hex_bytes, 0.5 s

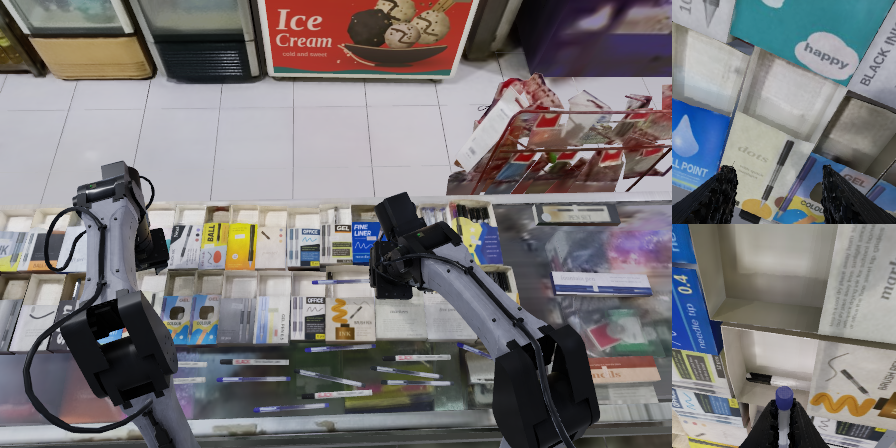R 87 840 337, -26 95 16, 2 17 -99, 8. L -359 842 353, -18 98 -9, 91 20 35, 44. Camera 934, 1 88 48, 100 -1 0

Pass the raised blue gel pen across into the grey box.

800800800800800800FFF684A967287DC79651687D
